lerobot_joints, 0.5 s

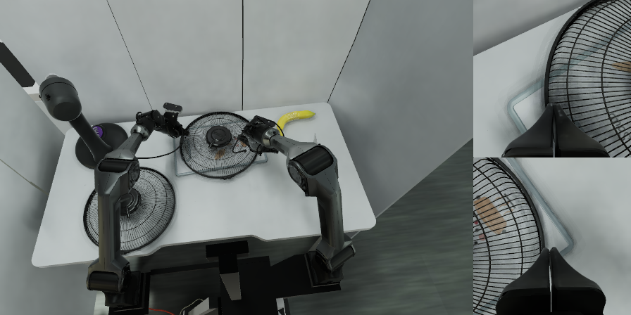R joints 27 120 -84 -20 50 68, 422 -162 72, 27 -15 -95, -50 -87 -1, 0. L joints -11 141 -115 -21 43 30, 562 138 47, 38 -32 -87, -50 -86 10, 0. Camera -145 -38 940, 53 -3 -85, -10 -99 -2
{"right_j1.pos": 27.1, "right_j2.pos": 120.2, "right_j3.pos": -84.4, "right_j4.pos": -20.1, "right_j5.pos": 50.5, "right_j6.pos": 67.6, "right_grip.pos": 0, "left_j1.pos": -11.0, "left_j2.pos": 141.1, "left_j3.pos": -115.0, "left_j4.pos": -20.9, "left_j5.pos": 43.1, "left_j6.pos": 29.8, "left_grip.pos": 0}

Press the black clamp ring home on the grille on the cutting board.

{"right_j1.pos": 28.8, "right_j2.pos": 101.2, "right_j3.pos": -71.9, "right_j4.pos": -18.8, "right_j5.pos": 55.9, "right_j6.pos": 67.0, "right_grip.pos": 60, "left_j1.pos": -10.0, "left_j2.pos": 118.3, "left_j3.pos": -94.1, "left_j4.pos": -22.7, "left_j5.pos": 40.3, "left_j6.pos": 32.0, "left_grip.pos": 60}
